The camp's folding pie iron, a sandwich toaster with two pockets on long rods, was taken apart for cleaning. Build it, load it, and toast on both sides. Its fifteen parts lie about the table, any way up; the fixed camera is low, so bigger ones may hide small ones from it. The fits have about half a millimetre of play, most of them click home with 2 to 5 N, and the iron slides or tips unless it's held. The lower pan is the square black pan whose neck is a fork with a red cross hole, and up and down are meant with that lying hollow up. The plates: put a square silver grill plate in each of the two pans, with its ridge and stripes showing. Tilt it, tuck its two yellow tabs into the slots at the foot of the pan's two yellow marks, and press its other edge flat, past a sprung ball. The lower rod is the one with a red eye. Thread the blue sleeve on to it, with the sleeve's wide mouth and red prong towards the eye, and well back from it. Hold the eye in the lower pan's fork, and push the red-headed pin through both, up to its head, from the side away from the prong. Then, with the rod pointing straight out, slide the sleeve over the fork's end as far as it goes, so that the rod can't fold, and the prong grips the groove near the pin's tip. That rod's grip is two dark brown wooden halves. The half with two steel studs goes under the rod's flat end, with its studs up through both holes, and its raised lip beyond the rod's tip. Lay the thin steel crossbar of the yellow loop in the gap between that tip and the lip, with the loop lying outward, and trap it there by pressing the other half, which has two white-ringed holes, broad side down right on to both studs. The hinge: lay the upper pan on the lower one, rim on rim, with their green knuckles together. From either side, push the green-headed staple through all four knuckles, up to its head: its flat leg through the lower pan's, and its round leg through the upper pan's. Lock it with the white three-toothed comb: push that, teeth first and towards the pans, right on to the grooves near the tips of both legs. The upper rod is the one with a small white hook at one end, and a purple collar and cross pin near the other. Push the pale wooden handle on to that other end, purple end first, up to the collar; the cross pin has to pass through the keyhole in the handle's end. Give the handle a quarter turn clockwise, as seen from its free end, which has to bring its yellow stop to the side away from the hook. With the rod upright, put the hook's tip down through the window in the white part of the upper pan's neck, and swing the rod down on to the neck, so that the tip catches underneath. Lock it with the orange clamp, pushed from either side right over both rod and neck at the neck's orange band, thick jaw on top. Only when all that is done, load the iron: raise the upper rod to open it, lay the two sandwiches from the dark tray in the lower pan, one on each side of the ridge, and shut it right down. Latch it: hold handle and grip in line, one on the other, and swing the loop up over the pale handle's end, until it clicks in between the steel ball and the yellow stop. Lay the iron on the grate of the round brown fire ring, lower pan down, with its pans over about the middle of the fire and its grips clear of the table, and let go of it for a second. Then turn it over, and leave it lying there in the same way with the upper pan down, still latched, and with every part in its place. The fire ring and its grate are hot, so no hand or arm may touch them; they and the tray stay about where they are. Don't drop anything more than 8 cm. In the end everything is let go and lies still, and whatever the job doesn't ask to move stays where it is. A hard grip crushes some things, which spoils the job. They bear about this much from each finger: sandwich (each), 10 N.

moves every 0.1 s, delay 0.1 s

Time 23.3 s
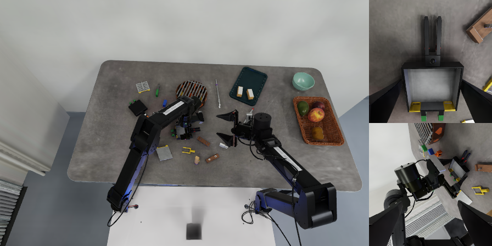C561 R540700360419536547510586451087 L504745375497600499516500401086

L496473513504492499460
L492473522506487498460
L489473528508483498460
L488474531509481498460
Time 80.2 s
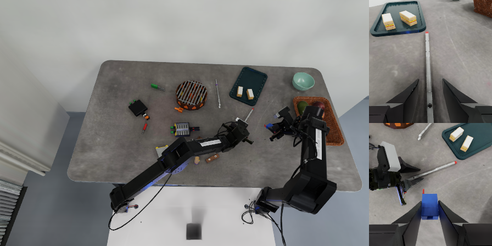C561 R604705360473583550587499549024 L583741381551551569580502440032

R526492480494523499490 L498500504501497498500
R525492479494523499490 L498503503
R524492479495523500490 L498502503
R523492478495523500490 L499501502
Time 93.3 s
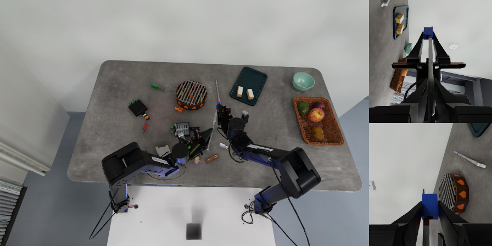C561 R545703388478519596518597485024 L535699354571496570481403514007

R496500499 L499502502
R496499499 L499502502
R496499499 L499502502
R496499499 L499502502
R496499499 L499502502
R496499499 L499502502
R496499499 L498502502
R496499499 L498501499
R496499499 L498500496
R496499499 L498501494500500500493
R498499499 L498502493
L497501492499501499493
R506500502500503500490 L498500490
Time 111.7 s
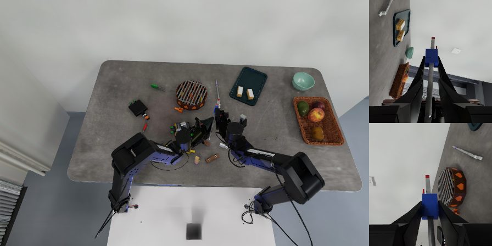C561 R542703382476520595518597485024 L537702369572498570482403517021

L489497488
L488500495502498503500
L487505502503497508500
R498503504499497493490 L486511511504496514500
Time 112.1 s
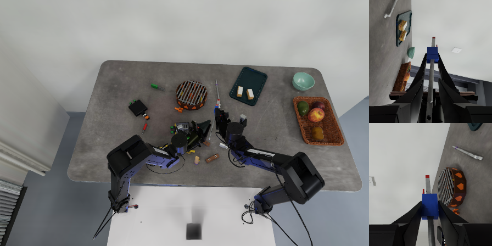C561 R542703382476520595518597485024 L533703365571499570484403516021

R495507507498494485490 L486516517504495518500
R493510508497491480490 L486518520504496520516
R493512507496490479490 L486517522504496521516
R494512506496488479490 L484517522504497522509
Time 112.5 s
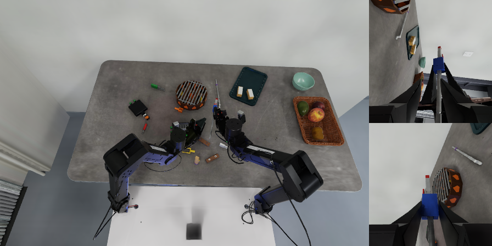C561 R541705385474526593535592484024 L528709372566511574504401511031

R494512505496488479490 L484518521503498522500
R494511504497487480490 L482518520502499522500
R495511504497487480490 L481518519502499522500
R495511503497486481490 L479518518502500523500
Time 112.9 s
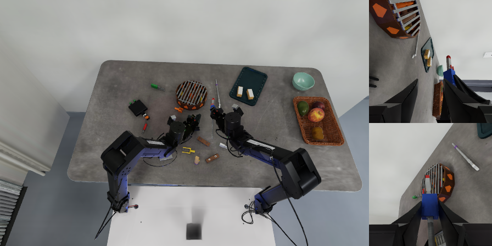C561 R539709387468538587558580487024 L522715380559526576530405509036

R496511503497486481490 L478517517501500523500
R497511502497485482490 L476517516500501523500
R497511501497485482490 L474517514500502523500
R497511500498484483490 L472516513499503522500
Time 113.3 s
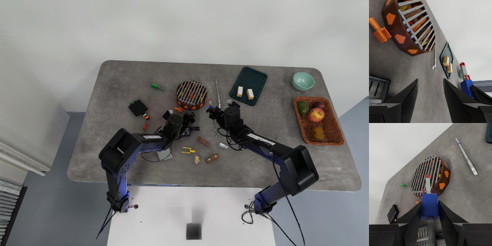C561 R538712388464548580576565495024 L513722386550541576555417509036

R497511500498483483490 L472515512498503522500
R498512500498482484490 L471513510497504522500
R499512499498482485490 L469513508497505522500
R499512498498481486490 L467513506496506521500
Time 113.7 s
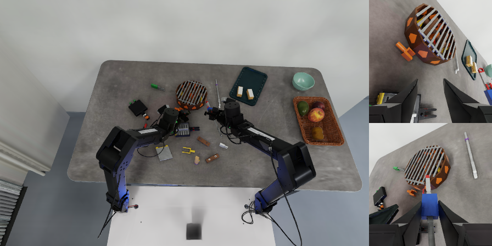C561 R537716389459558570587548510024 L503728391540556573575435509036

R499511497498481486490 L467512505495506521500
R498510497498480487490 L466511502494507520500
R499510496498479488490 L465510500494508520500
R500510495498479490490 L464509498493509519500
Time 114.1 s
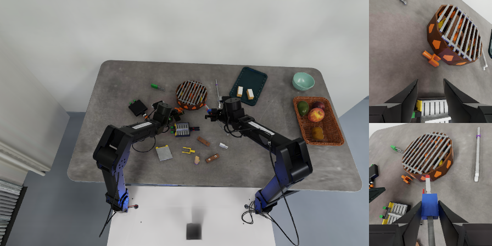C561 R538719389455567559589534529024 L490732393529570565590457507036

R500509494499478491490 L464507496492510519500
R500507493499478492490 L463506493491510518500
R500506493499477493490 L463505490490511517500
R500505492499477495490 L463504487489511515500
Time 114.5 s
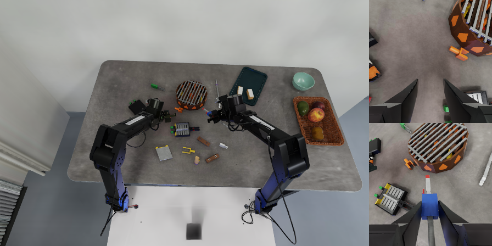C561 R538722387450573546583524551024 L476735391518582554598478500036

R500504491500476496490 L463502485488512514500
R500502490500476498490 L464501482487513513500
R500501490500476499490 L464500480487514512500
R499501491500484500490 L478500486492509507500
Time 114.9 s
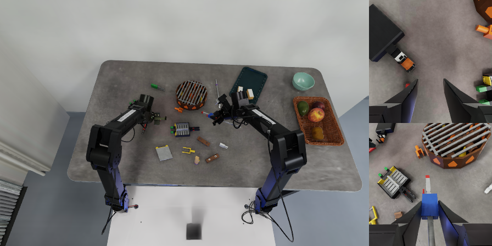C561 R539723386443576532567520572024 L462737386510592538599494488036

R499500491500484501490 L480503486491509506500
R499498491501481503490 L477507485489511506500
R500499490502477505490 L481506488492508505500
R502502490502477506490 L492505493496504502500
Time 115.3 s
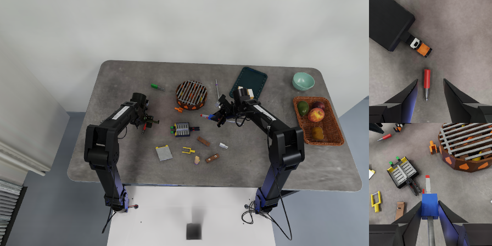C561 R540723384437575520550519585024 L453738381506596526597500477036

R501509491503477508490
R500514492504478509490
R500520493506479511490
R500521493507480513490
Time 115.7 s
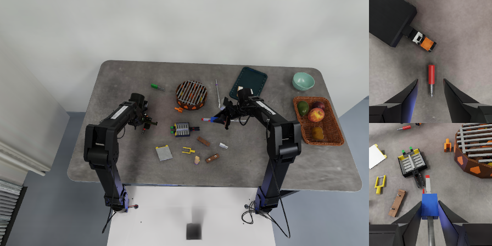C561 R542729382428569506522516596024 L452738380506597524597501475036

R501522494508482514490
R501519495507485513490
R500513496506489512490
R497509496504492510490
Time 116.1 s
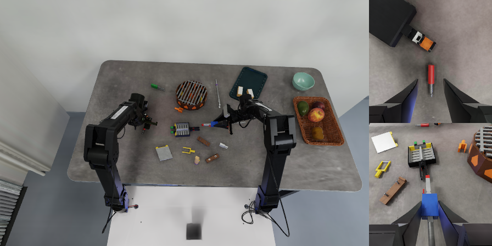C561 R544737381420560498504509600024 L452738380506597524597501474036

R495507496503494509490
R495506496502496508490
R496505496501497507490
R497505495500497506490
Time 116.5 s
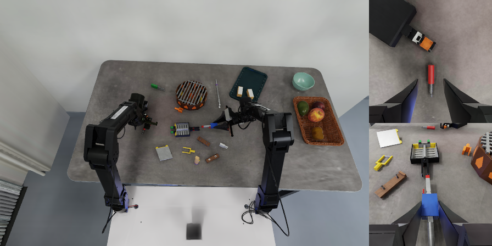C561 R543741381416554496497502600024 L452738380506597524597500474036

R497506495499497506490
R497506495499498506490
R497503496499498506490
R497500497499499505490
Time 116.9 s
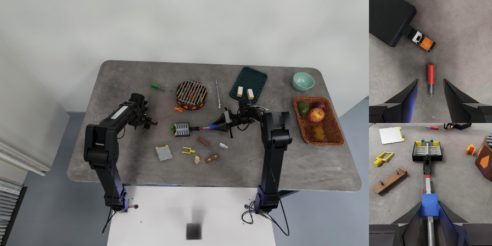C561 R543743381415552495494499600024 L452738380506597524597500474036

R497498496498499504490
R497497496497500503490
R497497496497500503490
R498497496497500503490
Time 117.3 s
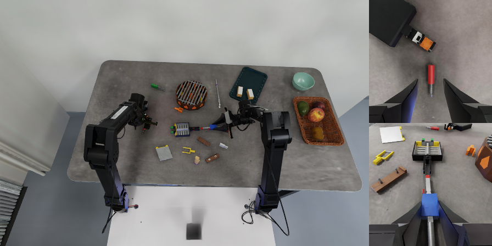C561 R543744381414551495493498600024 L452738380506597524597500474036

R499498497497500503490
R499500497497500502490
hold
hold
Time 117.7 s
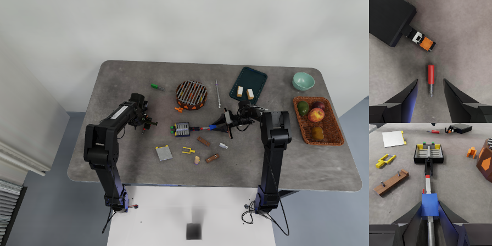C561 R542743380413549494493500600024 L452738380506597524597500474036

hold
L501506501
L501511502
L501512503
L501509504
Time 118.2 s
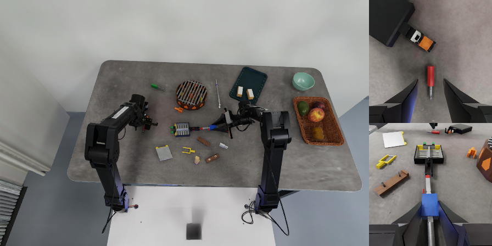C561 R542743380413549494493501600024 L453741380506597524597500474036

L501508504
L501507503
L501505501
L501504501
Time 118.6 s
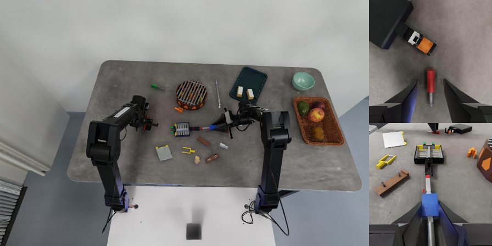C561 R542743380413549494493501600024 L453744381506597524597500474036

L500506502
L500506502
L499503501500500501464
L499500501500500501464
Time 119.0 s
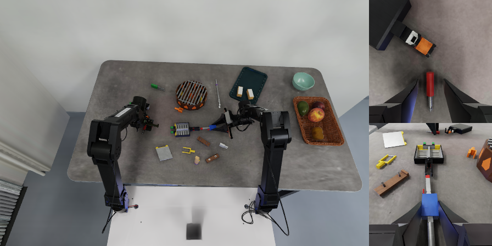C561 R542743380413549494493501600024 L453746382506597524597500474029

L500500501500500500477
L500499500500500500490
L499499500500500500490
L499500500500500501490
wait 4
L502489503
L505478505
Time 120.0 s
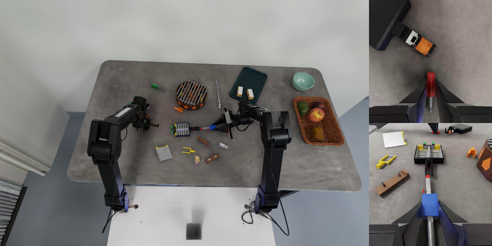C561 R542743380413549494493501600024 L453746382506597524596501474010

L516471513500497499490
L524469518499495499490
L530479519498494499490
L530491515496493500490
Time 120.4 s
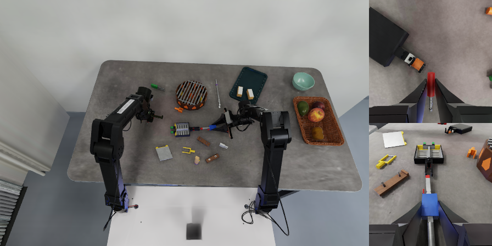C561 R542743380413549494493501600024 L460735389506597525597500476010

L530496514497493501490
L519497509498494501490
L520498507499494500490
L525499509499493500490
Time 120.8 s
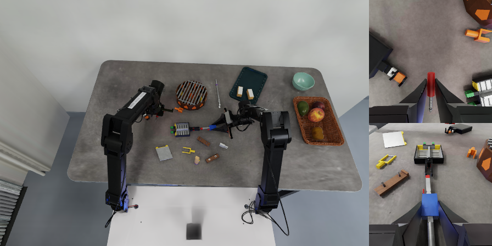C561 R542743380413549494493501600024 L471733394504597523598500483010

L535499512499494500490
L523500506498496500490
L521502504498495501490
L526502505499493501490
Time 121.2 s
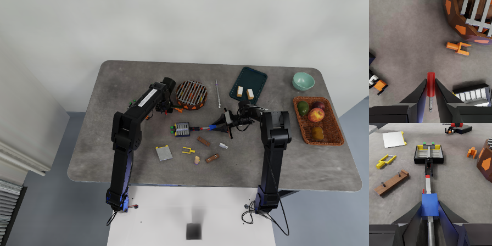C561 R542743380413549494493501600024 L482732398503597523599500486010

L536502505500493501491
L524502500499495500491
L521504499499494501491
L525505500500493501491
